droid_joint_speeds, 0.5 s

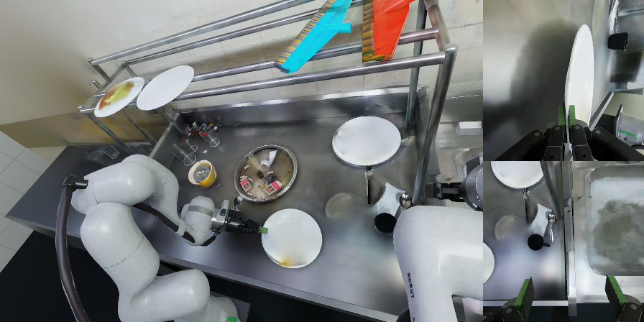R joints -3 -64 -7 -161 -3 125 -7, 346 -356 402, 48 1 -88, 2 -100 0, 88. L joints 25 21 -8 -152 -76 123 89, 348 217 30, 13 -85 -52, -5 -53 85, 6. Camera 0 -205 959, 53 49 -69, 30 -87 -39

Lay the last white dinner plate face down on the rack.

[0.00, 0.00, 0.00, 0.00, 0.00, 0.00, 0.00, 0.00, 0.02, -0.13, 0.00, -0.04, 0.04, -0.06, -0.09, 1.00]
